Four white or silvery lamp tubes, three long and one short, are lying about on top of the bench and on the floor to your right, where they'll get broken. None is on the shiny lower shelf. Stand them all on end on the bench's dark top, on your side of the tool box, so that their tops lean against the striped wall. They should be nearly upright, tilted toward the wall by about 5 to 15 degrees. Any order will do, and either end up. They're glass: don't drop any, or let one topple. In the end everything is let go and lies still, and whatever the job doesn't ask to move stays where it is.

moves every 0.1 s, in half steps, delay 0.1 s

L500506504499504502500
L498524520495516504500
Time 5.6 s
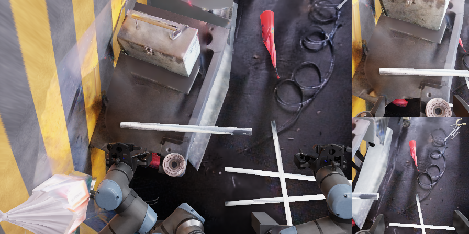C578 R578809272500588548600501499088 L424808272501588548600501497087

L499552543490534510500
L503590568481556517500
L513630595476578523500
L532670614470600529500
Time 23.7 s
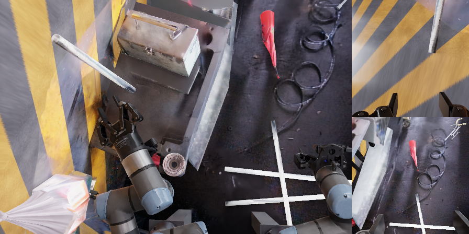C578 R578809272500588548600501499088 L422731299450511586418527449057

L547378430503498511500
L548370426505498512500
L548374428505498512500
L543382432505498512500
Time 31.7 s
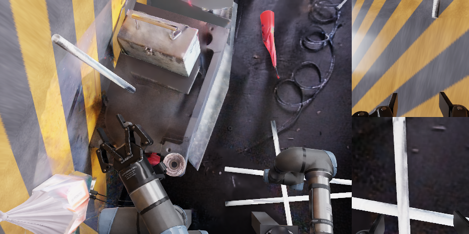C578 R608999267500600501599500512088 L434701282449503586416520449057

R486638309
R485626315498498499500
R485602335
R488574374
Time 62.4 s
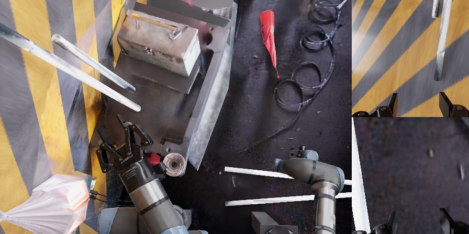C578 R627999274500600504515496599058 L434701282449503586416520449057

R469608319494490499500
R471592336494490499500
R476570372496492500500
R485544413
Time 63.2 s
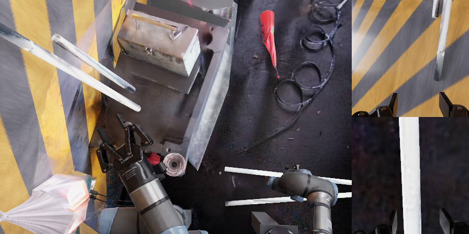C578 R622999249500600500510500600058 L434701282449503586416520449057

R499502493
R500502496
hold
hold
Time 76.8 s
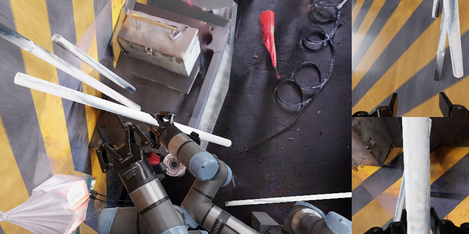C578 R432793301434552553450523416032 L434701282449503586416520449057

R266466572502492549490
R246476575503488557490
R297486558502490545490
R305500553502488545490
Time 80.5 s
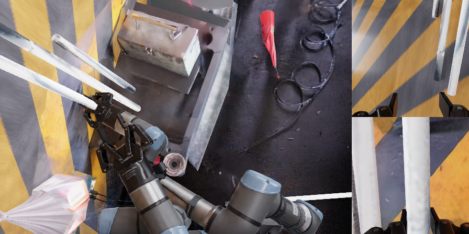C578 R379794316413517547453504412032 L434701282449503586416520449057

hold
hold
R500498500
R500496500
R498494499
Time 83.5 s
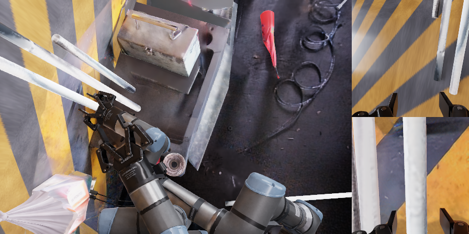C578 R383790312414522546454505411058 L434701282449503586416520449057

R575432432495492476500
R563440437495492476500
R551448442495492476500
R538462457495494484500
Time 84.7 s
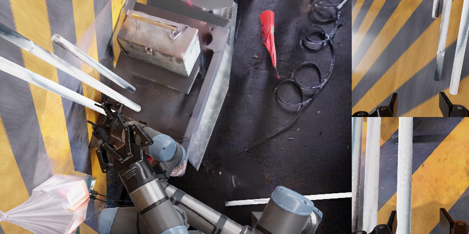C578 R394779301416536541459508409058 L434701282449503586416520449057

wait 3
R506512517498502499500
R528540560491510500500
R566584627481524501500
R617642704471540502500
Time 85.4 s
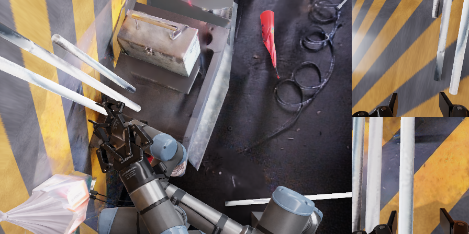C578 R395780304417536541458508409058 L434701282449503586416520449057

R606628682474536501500
R662670734466550504500
R631634679473538503500
R700682732464554507500
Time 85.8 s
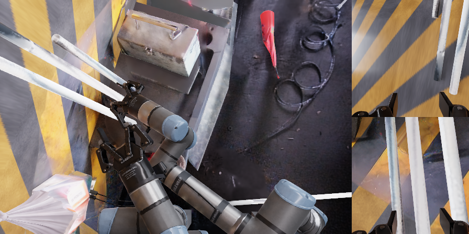C578 R409796327424541550444497417058 L434701282449503586416520449057

R661644678471542507500
R627610634478532506500
R699658677470548508500
R661628637477538508500
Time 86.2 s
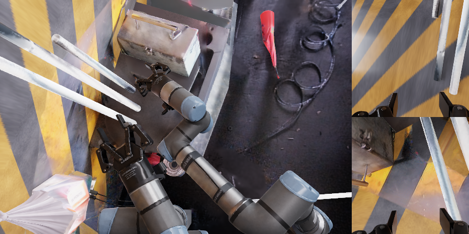C578 R428813349432546558431486429058 L434701282449503586416520449057

R773698696464560514500
R725662655471548511500
R676624615479538509500
R764674638469554515500
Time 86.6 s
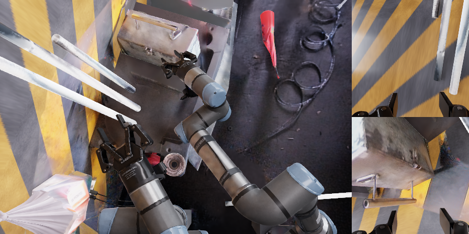C578 R453832369442550565419475447058 L434701282449503586416520449057

R712638604475544511500
R673612579481534510500
R774668597472554517500
R720636574479542513500
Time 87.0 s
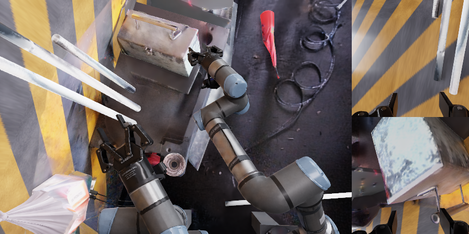C578 R481849383453555569412466467058 L434701282449503586416520449057

R681610558482534511500
R778664561474552517500
R723632544480542514500
R681608533484534512500
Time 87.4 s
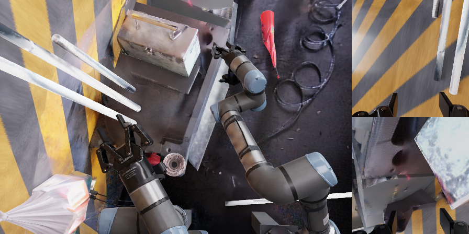C578 R506864390461558571410460484058 L434701282449503586416520449057

R773656525478552519500
R718624517482542515500
R678600511486534513500
R755642495480550519500
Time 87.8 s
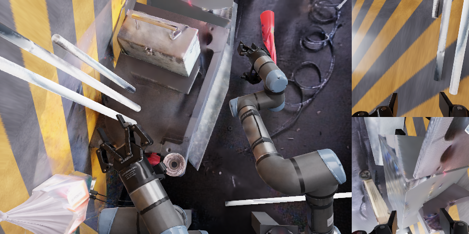C578 R537881394472562573412453506058 L434701282449503586416520449057

R703614491484540516500
R789660468478556522500
R728628470483544518500
R773652447480554523500
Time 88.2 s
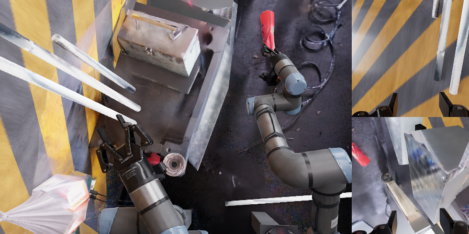C578 R561894393480565573418448523058 L434701282449503586416520449057

R705616455486542517500
R723626438485548519500
R711620431486546520500
R681604437488538516500
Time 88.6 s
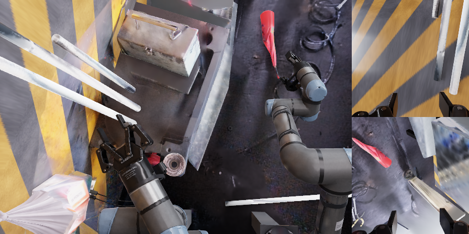C578 R592911387490569571430444544058 L434701282449503586416520449057

R629576451491528511500
R578548468495518509500
R542528482498510503500
R519516490
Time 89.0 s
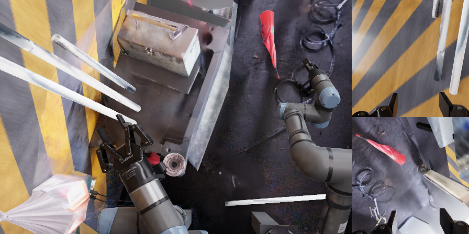C578 R606919382494571570438442553058 L434701282449503586416520449057

R509510496
R505508498
R503506499
hold
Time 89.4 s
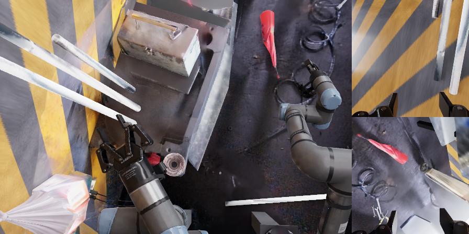C578 R608920381495571570439442554058 L434701282449503586416520449057

hold
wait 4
R503506499
R515534497496502500500
R534578489492504502500
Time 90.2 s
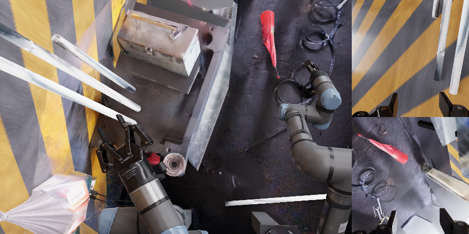C578 R608921381495571570439442555058 L434701282449503586416520449057

R557634480487510502500
R581694463480514503500
R600752441476518502500
R584708449480516503500
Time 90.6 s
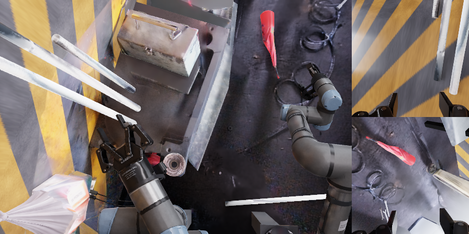C578 R615938378497576565442445560058 L434701282449503586416520449057

R595748425477518503500
R569684438483514502500
R584736408478516502500
R565682426483512502500
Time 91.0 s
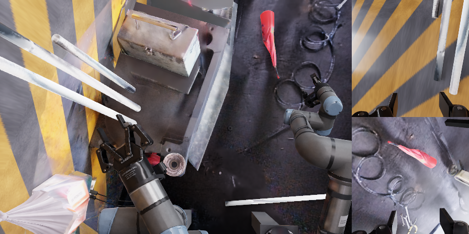C578 R624962371500580559446450568058 L434701282449503586416520449057

R580744387477518503500
R561690408483514502500
R574752360477518503500
R557696387482514504500
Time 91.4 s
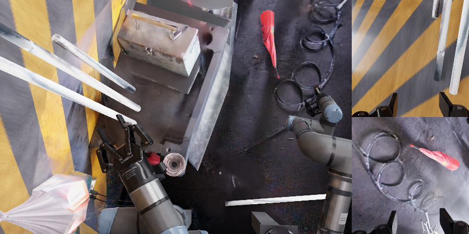C578 R633988360503585553451455575058 L434701282449503586416520449057

R566758335475520504500
R548698366480516503500
R553756309475520504500
R538698347479516504500
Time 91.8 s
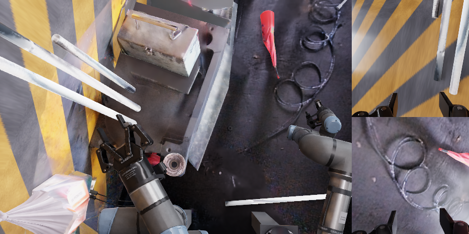C578 R641999342505590543458463583058 L434701282449503586416520449057

R536750286474520506500
R525692330481516505500
R518738269475520507500
R511680318481514505500
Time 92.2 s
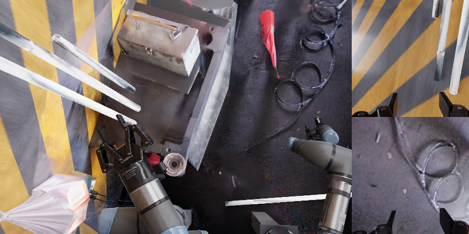C578 R645999319506594534465470589058 L434701282449503586416520449057

R500722256475518507500
R495668309481514505500
R480700250476518505500
R481650306482514504500
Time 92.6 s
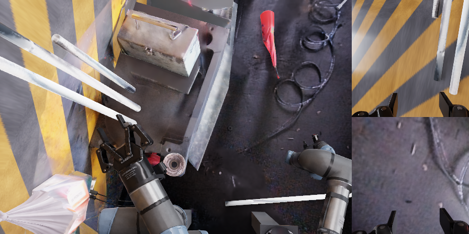C578 R645999297506596526471477593058 L434701282449503586416520449057

R464678250478518506500
R468632308484514505500
R450654258480516507500
R459614316485512506500
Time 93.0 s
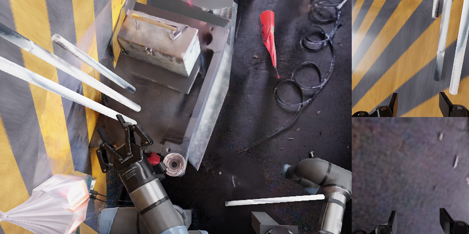C578 R642999270505598518478484596058 L434701282449503586416520449057

R442628274480514507500
R454594329485512506500
R439604295483514506500
R426604281483514506500
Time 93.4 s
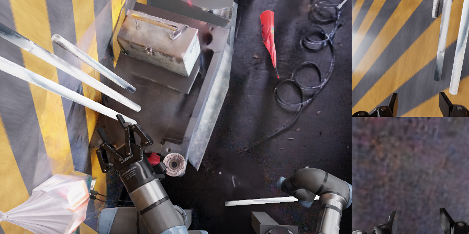C578 R636999246503599510483491598058 L434701282449503586416520449057

R439582323485510506500
R434576325485510506500
R439562348488510505500
R450548377491508504500
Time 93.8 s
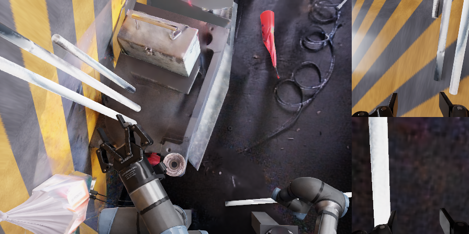C578 R628999221501600503488497599058 L434701282449503586416520449057

R464532413494506503500
R479518447
R488510473
R493504487
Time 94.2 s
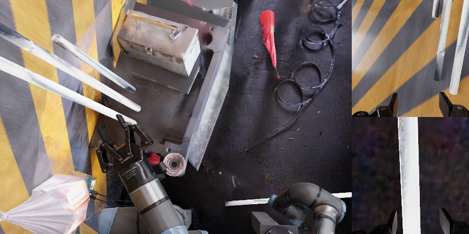C578 R624999211500600500491500600058 L434701282449503586416520449057

R497502494
hold
hold
hold
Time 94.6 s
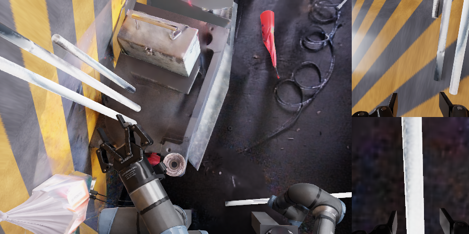C578 R623999210500600500491500600058 L434701282449503586416520449057

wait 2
R502516501
R503552499
R502584497
R500590496
R500570496
R500544496
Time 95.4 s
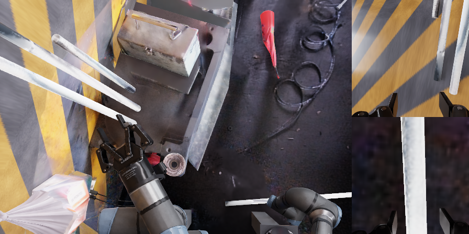C578 R623999210500600500491500600058 L434701282449503586416520449057

R499524497
R499512497
R498506499
hold
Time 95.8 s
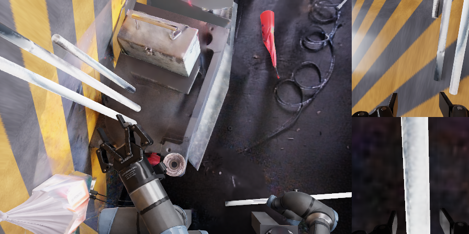C578 R623999210500600500491500600058 L434701282449503586416520449057

hold
hold
hold
hold
R500498500500500500460
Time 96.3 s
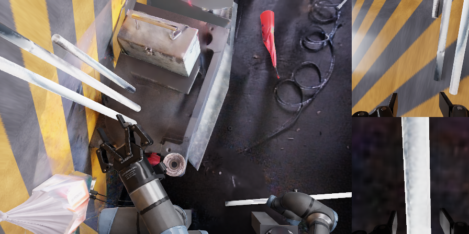C578 R623999210500600500491500600058 L434701282449503586416520449057

R500498500500500500460
R500498500500500500460
hold
R502500504501500498460
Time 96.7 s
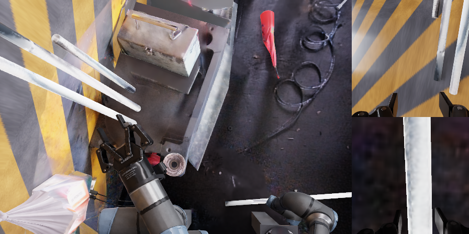C578 R623999209500600500491500600032 L434701282449503586416520449057

R502500504501500498468
R503500502501500498469
R502500501500500500469
hold
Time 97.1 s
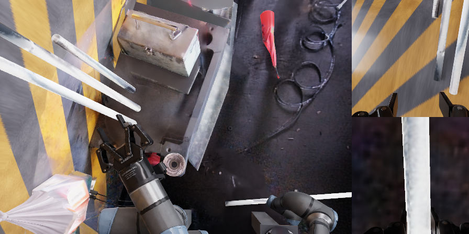C578 R623999210500600500491500600032 L434701282449503586416520449057

hold
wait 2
R498492499
R498482499
R501462503
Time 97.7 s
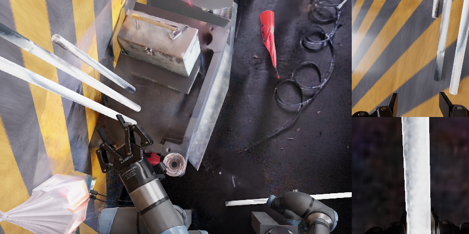C578 R623999210500600500491500600032 L434701282449503586416520449057

R503442506499504502490
R508410523495514504490
R513384537493522508490
R512354548492532509490
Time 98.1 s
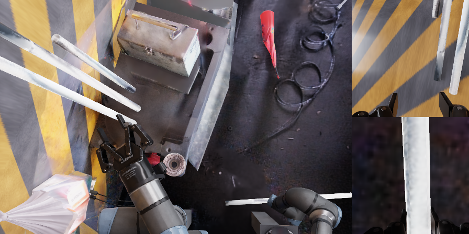C578 R624999211499600499493501600032 L434701282449503586416520449057

R511332554492536509490
R506364542494528506490
R501354542495530504490
R499348543496532502490
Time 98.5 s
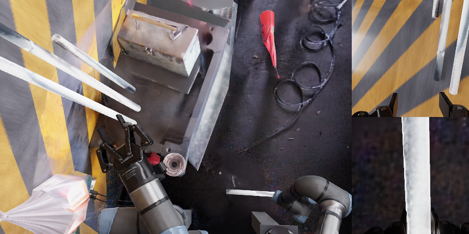C578 R625999216495600496506504600032 L434701282449503586416520449057

R497332546496536502490
R497364537497528501490
R494356538497530501490
R492348539499532502490
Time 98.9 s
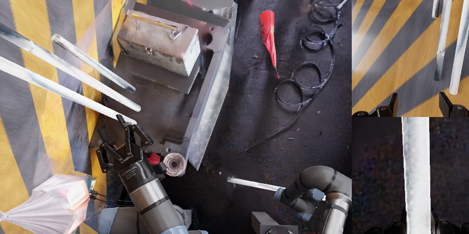C578 R625999221493600495519506598032 L434701282449503586416520449057

R489332544499534502490
R487318548499536502490
R488358537499528502490
R486354538500528500490
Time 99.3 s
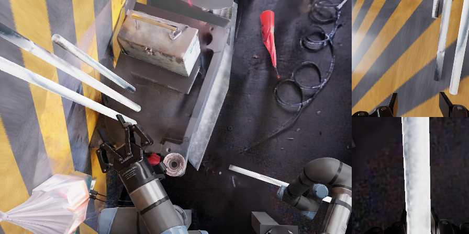C578 R624999226492600496532507594032 L434701282449503586416520449057

R483348539500530500490
R478332543502532501490
R483366534502526501490
R479358537502526504490
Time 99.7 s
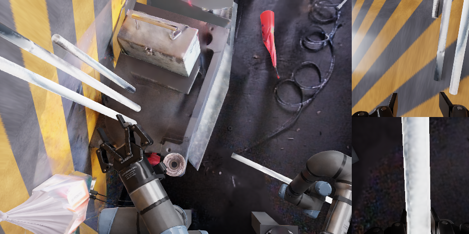C578 R622999232491600497545507589032 L434701282449503586416520449057

R476350539502526504490
R471334543504526505490
R464320548504528505490
R470360536502522504490
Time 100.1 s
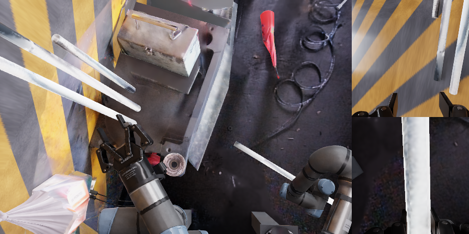C578 R619999236489599499554507584032 L434701282449503586416520449057

R465356538504520505490
R461352540503520506490
R454338545507518508490
R447326548507518508490
